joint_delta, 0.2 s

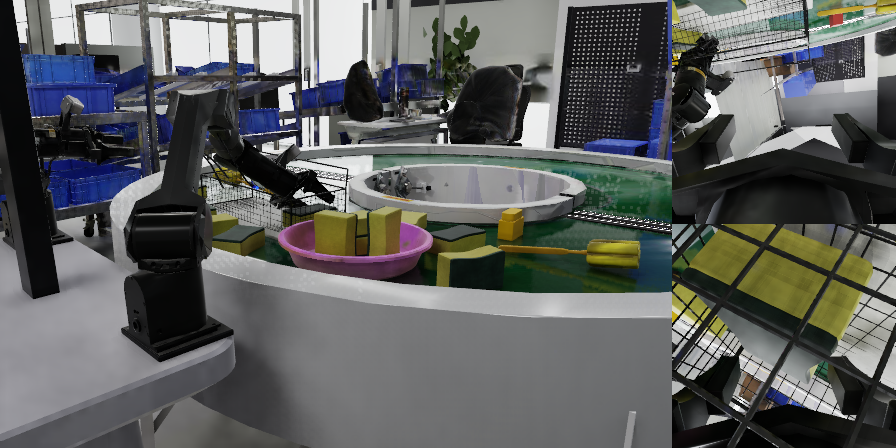R joints 46 144 -111 -63 59 69, 490 -13 49, 76 -32 -56, 2 88 -48, 69. L joints -9 2 2 -6 9 15, 182 272 176, 98 -16 -11, 17 97 17, 85. Camera -315 -960 327, 65 72 -25, 74 -67 0

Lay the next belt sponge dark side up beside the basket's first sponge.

R500492502502504495501
